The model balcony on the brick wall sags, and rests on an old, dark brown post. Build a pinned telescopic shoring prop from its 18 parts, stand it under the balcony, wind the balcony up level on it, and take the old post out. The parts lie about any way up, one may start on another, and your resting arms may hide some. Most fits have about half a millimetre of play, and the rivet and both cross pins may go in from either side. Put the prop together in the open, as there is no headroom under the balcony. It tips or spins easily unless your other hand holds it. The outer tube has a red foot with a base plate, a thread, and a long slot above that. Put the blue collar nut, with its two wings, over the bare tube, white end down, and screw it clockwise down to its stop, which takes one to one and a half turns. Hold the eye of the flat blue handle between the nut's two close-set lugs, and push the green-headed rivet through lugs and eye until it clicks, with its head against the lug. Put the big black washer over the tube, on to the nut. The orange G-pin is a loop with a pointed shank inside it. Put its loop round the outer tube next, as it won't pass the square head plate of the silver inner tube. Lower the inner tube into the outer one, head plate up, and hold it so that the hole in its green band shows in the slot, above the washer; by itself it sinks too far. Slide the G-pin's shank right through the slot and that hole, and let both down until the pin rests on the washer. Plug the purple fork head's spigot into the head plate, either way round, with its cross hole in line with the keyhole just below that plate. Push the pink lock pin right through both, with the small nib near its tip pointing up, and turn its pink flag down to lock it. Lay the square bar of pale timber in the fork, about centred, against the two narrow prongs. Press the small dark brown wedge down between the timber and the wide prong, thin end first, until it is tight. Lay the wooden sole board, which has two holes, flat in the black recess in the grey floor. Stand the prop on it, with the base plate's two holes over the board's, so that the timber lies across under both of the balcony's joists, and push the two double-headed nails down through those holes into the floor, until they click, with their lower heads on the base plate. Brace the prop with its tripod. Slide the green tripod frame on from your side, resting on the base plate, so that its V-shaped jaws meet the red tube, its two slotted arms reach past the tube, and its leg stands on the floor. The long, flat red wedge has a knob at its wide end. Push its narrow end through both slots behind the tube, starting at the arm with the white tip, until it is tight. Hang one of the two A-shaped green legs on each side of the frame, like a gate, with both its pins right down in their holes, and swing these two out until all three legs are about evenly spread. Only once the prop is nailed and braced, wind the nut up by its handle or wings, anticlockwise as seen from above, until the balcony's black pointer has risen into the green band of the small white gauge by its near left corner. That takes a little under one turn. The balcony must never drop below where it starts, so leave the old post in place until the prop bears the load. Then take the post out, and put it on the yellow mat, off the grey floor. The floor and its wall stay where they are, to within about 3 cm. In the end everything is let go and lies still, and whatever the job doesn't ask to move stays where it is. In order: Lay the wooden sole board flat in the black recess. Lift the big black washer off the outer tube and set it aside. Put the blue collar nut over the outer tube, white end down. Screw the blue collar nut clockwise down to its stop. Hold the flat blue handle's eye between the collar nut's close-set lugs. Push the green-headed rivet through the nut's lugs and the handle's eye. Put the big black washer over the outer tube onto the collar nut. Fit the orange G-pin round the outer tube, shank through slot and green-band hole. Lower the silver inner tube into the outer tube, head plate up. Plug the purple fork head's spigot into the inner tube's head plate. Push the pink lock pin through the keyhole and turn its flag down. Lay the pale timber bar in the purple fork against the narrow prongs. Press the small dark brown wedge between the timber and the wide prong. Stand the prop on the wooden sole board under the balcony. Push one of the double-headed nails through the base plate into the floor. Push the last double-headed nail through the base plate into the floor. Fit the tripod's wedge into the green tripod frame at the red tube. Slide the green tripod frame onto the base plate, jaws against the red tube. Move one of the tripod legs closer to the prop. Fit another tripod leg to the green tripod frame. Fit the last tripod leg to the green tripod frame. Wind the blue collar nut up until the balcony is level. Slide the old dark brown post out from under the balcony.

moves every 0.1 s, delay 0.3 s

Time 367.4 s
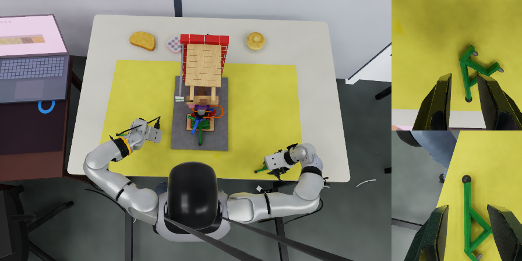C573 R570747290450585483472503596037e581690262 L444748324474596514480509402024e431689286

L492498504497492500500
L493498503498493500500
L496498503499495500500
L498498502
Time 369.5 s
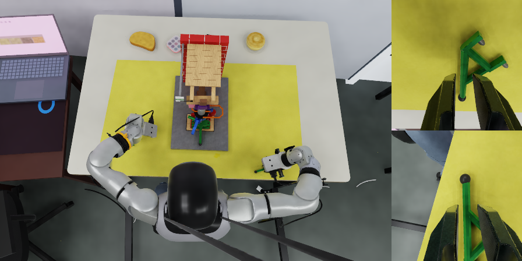C573 R569752291451586485474502597018e581691261 L439751325472596504494502400016e433691287

R495507498 L498508499
R496504498 L498509499
R497502498 L498507499
R497502498 L499504499
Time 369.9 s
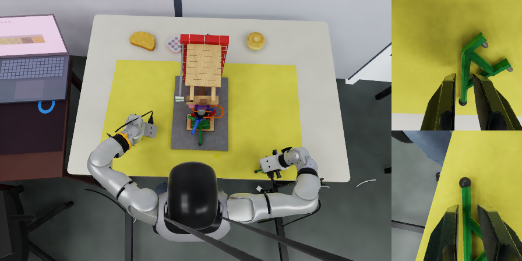C573 R567754290451586486474501597018e581692261 L439753326472596504494503400016e433692287

R497502498 L499502499
R497502498 L499502499
R498501498 L499502499
L500502498
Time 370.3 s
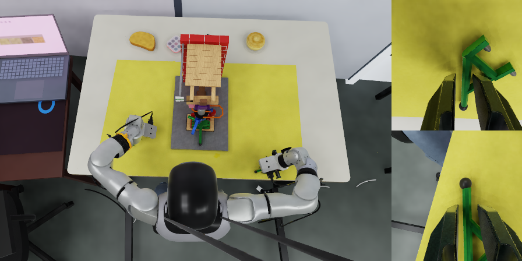C573 R567755290451586485474502597018e581692261 L438754326473596504494503400016e433692287

L500502499
hold
hold
hold
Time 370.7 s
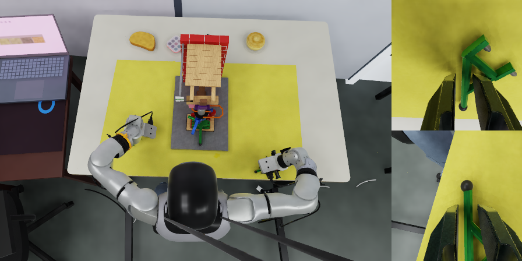C573 R567755290450585485473502596018e581692261 L438755326473596504494502400016e433693287

R499501500
R499502500 L500501499
R499502500500501500482 L500501499500499500484
R499501500500501500482 L500501499500499500484
R500501499499500500493 L500501500500500500494
R500501498499500500493 L500501499500500500494
R501501499499500500493 L500501499500500500494
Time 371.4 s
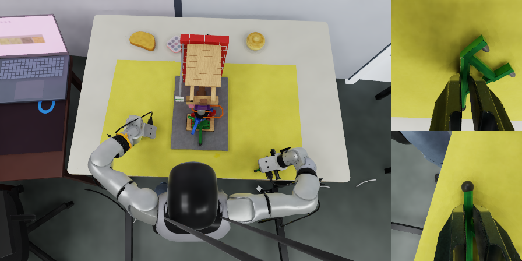C573 R566755290450585486474500596008e581693261 L438755326472596504495503400007e433693287

hold
hold
hold
hold
R499488500499502499493 L502488500501500498494
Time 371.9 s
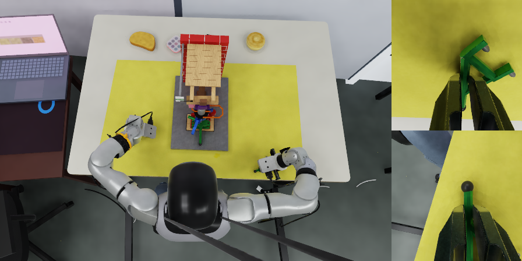C573 R566755290450585485473501596008e581693261 L438755326472596504495503400007e433693287

R498476501499504499493 L504475501502500497494
R491475506500511501493 L515474505507500491494
R486481513502517502493 L525480510513501486494
R484488516502521501493 L530487512516500483494
R485491516502523500493 L531488512517500482494
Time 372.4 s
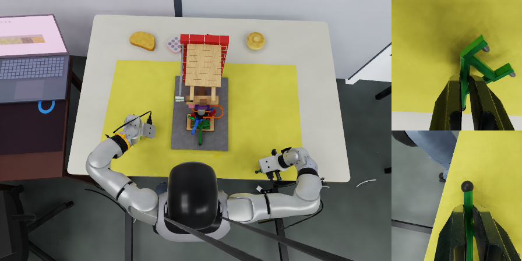C573 R566751289451586484477504597008e581688261 L438751325475597505496504400007e431691286

R485493515501523500493 L531488513518500482494
R485494514501523500493 L531487513518500482494
R486494514501523500493 L532486514518500482494
R486494514500523500493 L531486514518500482494
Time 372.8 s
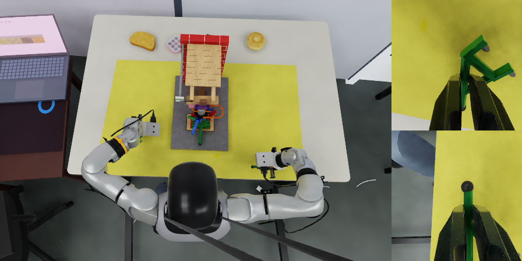C573 R562748293449586497500504600008e580680259 L447748328493597521498521402008e429690283

R486494514500523500493 L530485514518500482494
R486494514501523500493 L530484514519500482494
R487492515502522500493 L532483514519501482494
R486493515501522500493 L532483514519501482494
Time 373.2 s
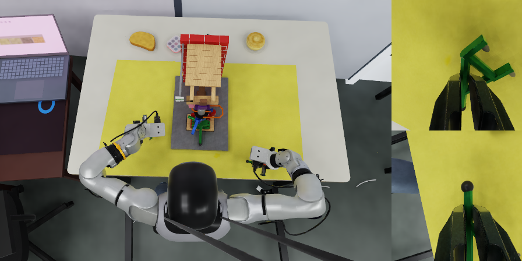C573 R557747296450586509524504597008e579675259 L456747331510592537505537407008e427692280

R486493515501522500493 L532483514519501482494
R486494514501522499493 L532483513519501482494
R487495514501522499493 L532483513519501482494
R487496514501522499493 L531482513519501482494
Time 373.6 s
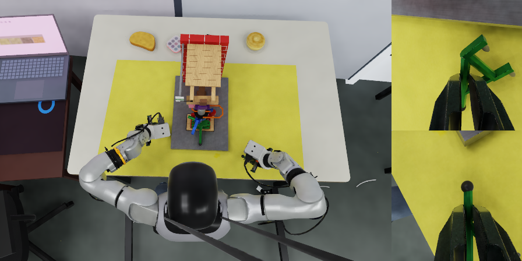C573 R552745301455586523553505585008e577672259 L467745334529577556517554418008e426697277

R486502513500522500493 L530482513519501482494
R486506513500522500493 L528482514520500483494
R490513510501516499493 L525483512518500486494
R496515507501509498493 L519484510515501489494
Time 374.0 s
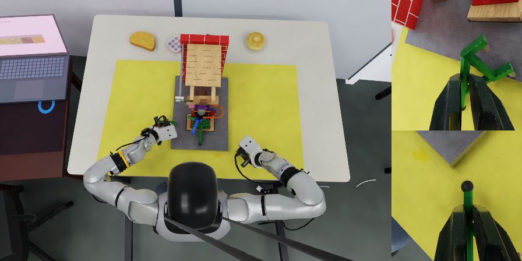C573 R547745305464587534574505567008e578675259 L478743337544557569530563429008e427703276

R500514506502505498493 L514486508512501492494e507516498
R502512506502504498493 L512489505510501493494e507514498
R503507507503502498493 L508488505508501495494
R503502505 L507488504508501496494
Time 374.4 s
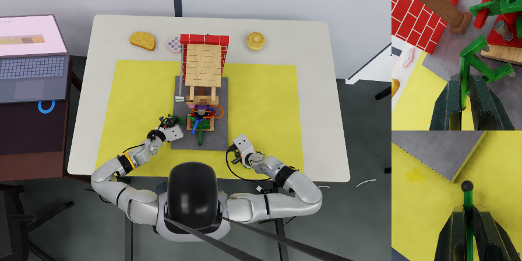C573 R543751306469587538584507554008e581685261 L486740341551537578542568440008e430710277

R503498505 L509491502507501496494
R501497504 L511491500507501496494
R501497505 L511493499506501497494
R501497505 L511493499506502497494
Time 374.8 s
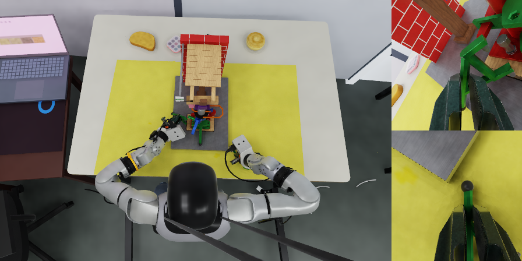C573 R543754307471588539586506551008e581689262 L488739342553529580546569444008e432714276

R501497504 L510493499505502497494
R501498503 L506494499504501498494
R501498503 L504494499503501499494
R500499502 L503494499503502500494
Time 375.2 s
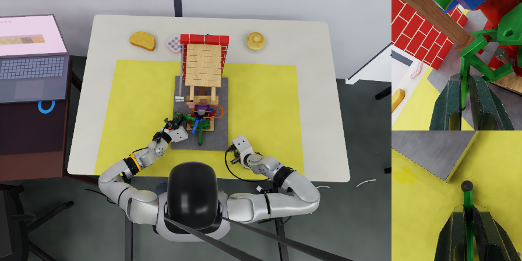C573 R543754307471587539586505551008e581689262 L492738342554522581549570448008e434716276

L504494499502502500494
L503494500
L503494500
L503494500
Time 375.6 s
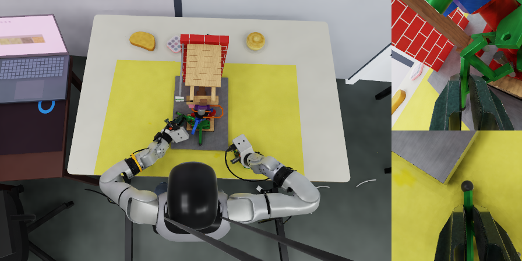C573 R544754308471587540586504551008e581689262 L492738342554521582550570449008e434717276

L503495500
L501496500
L501498500
hold
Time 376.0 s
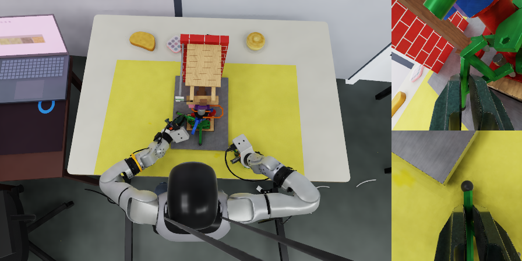C573 R544754308472587540586504551008e581689262 L493738341554520581549571449008e434717276

hold
hold
R499502501 L502500499
R498505502501501501493 L503500498
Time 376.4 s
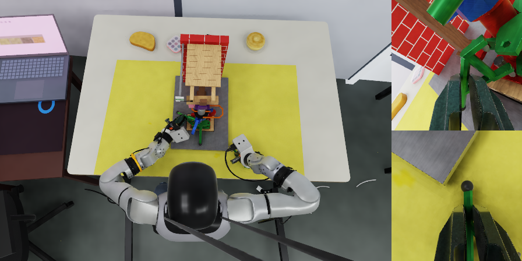C573 R544754308472587540586504551008e581690262 L493737341555520581549571450008e434717276

R499507502 L504500497
R500505501 L504500496
R501503499 L505501495
R501502498 L504502495
R501502498 L502503497
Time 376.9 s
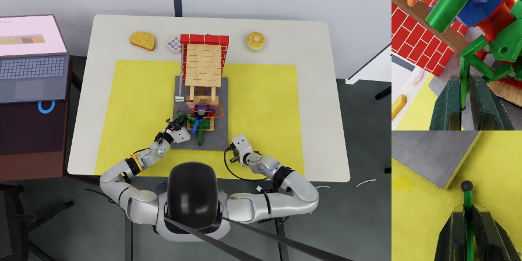C573 R543755309471586542586504551008e581691262 L494737341555519581550571450008e434717277

R501502498 L501503498
R501502498 L500503499
R500501499 L500503499
L500503499
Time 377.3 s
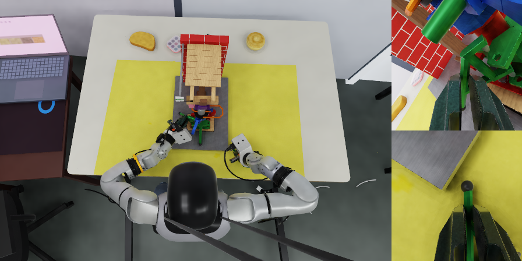C573 R543755309471586542586504551008e581692262 L495736340555519581550571450008e435718277

L500502499
hold
hold
hold
hold
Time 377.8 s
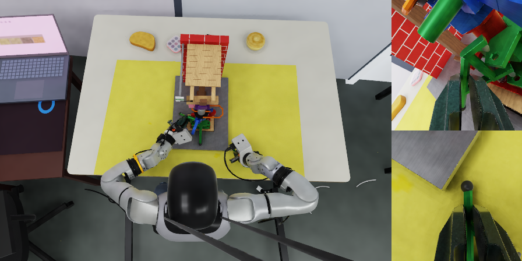C573 R543755309471586542586504551008e581692262 L496737340555519581549571450008e435718277

R500501499500500500514 L500503500
R500501499500500500510 L500506500
R500500499500500500506 L499508500
L499509500
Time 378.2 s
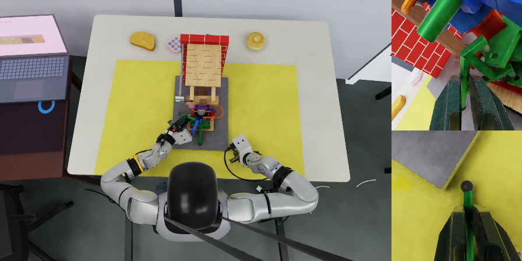C573 R543755309471586542586504551009e581692262 L496737340555519581549571450008e435718277

L499508500
L500509500
L500506500
L500504500
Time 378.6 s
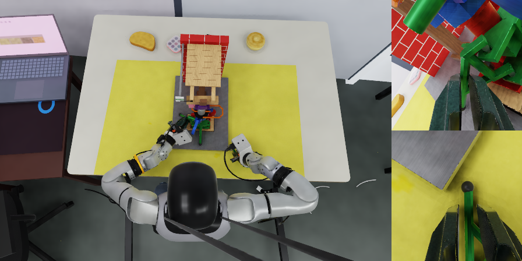C573 R543755309471586542586504551017e581692262 L496739340555519581549571450008e435719276

L500503500
L500503500
L500503500
L499503499
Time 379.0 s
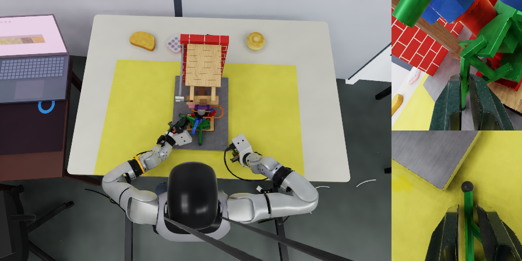C573 R543755309471586542586504551017e581692262 L496740340555519582550571450008e436719276

L499503499
L500503500
L500503500
L499503500
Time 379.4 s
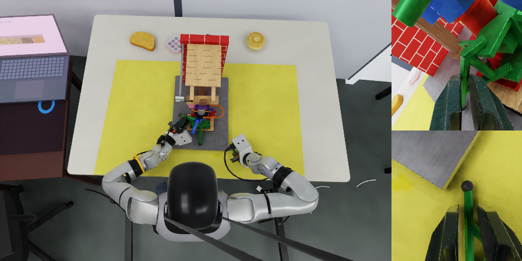C573 R543755309471586542586504551017e581692262 L496740340555518582550571451008e436719276

L499502499
L499502499
L499502500
L499502499
R504491496500500500507 L499501500
R507482491500500500507 L499500501
R508472495505501498500 L499500501500500500514
R503466505511502498500 L499499501500500500511
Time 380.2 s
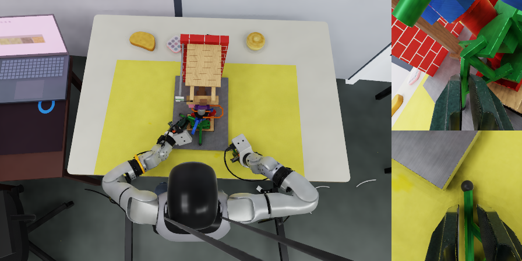C573 R544755308472586541586504551018e581690262 L496740340555518582550571451007e436719276

R502471510513497495500 L499498501501500500507
R501478512514493492500
R500487509511487491500
R499491507510482491500
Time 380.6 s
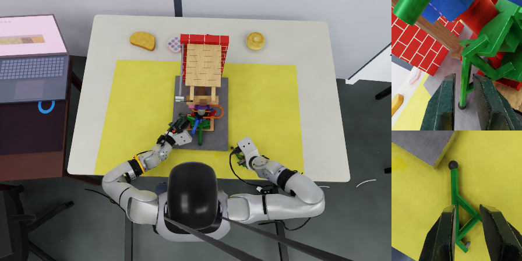C573 R549747305479587544586495550023e579676260 L495740340555518582550571451016e436719276

R498495505508479491500
R497496504507478492500
R496497503506478492500
R497497503506478492500
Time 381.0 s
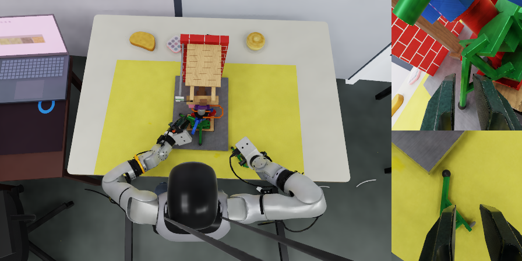C573 R550743307481584551576479562023e576670259 L495740340555518582550571451016e436719276

R497498503506478491500
R498498504506478491500e503504497
R497498504506478492500e503505496
R498499502505478492500
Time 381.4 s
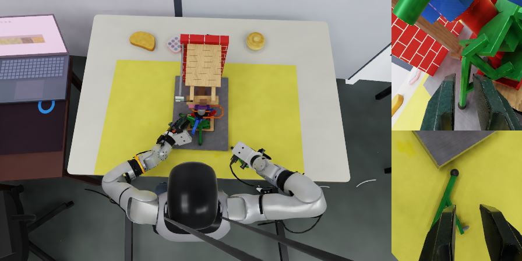C573 R549743307476584549555469578023e576669259 L495740340555518581549571450016e436719276

R498501499504478491500
R496499501505478492500
R497499502505478492500
R496499503505477492500
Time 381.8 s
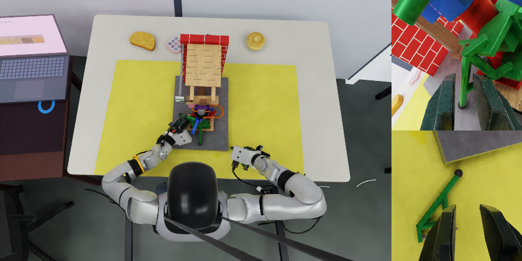C573 R548743307473584547528460587023e576670259 L495740340555518581549571450016e436719276

R496499503505477492500
R495498502505477492500
R496498502505477492500
R496499501505477492500
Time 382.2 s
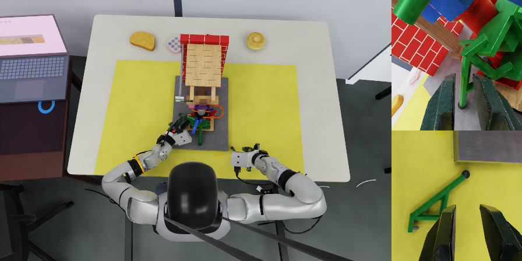C573 R547743306470585543501455589023e576670259 L495740340555519581549571450016e436719276

R496499501504477492500
R496499500504477492500
R497498500504477492500
R498499500505477492500
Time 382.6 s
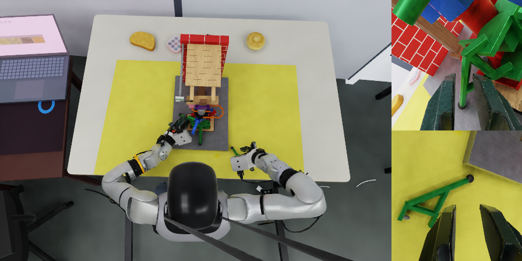C573 R547743306468586539476452585023e577671259 L495740340555519581549571450016e436719276

R498499499504477492500
R498499499504477492500
R499499498504477491500
R499499499505476491500
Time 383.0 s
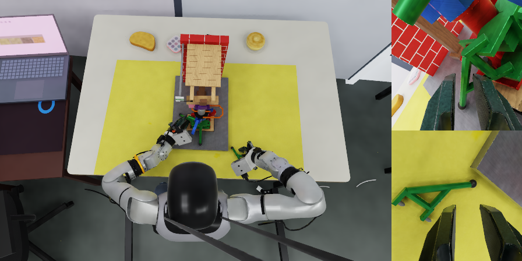C573 R546743305467588534447453570023e577673259 L495740340555519581549571450016e436719276

R500498499505476491500
R500498499504477492500
R501498498504477491500
R501498497504477491500
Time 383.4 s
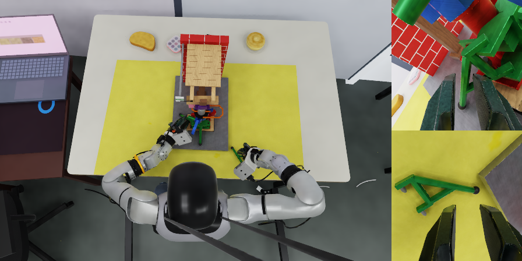C573 R546744304468590529427457554023e578674260 L495740340555519581549571450016e436719276

R503498497504477491500
R503499497504478491500
R503499497504478491500
R503499497504478491500
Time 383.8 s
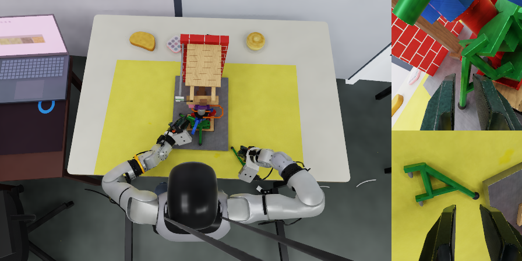C573 R546743303470592525412463529023e579676260 L495740340555519581549571450016e436719276

R503499496504477491500
R503499496504477491500
R503499495504477491500
R502499495503477491500
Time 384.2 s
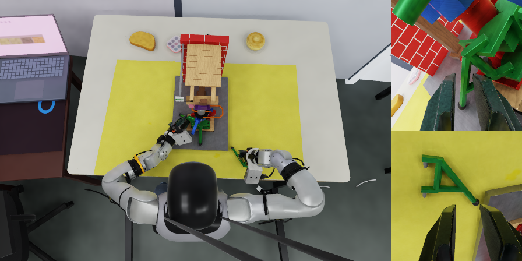C573 R548744301475594522403474499023e580678260 L495740340555519581549571450016e436719276

R502500495503477491500
R503501495504477490500
R503505495503483492500
R501506497502489495500
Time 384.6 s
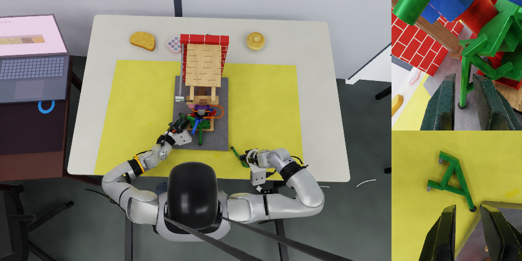C573 R549744299479596520405485473023e580679260 L495740340555519581549571450016e436719276

R500507497501493497500
R500508496500494497500
R500509496500494497500
R500509496500494497500
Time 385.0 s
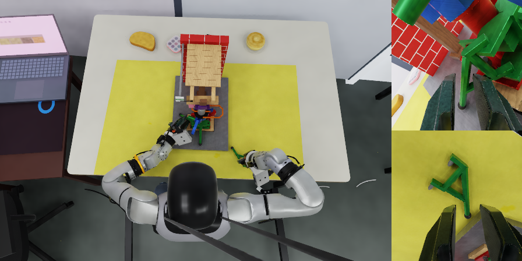C573 R549745298483596520411493455023e580681261 L495740340555519581549571450016e436719276

R501505498500496498500e500500502
R501502499e499497501
R501501498
R501502496
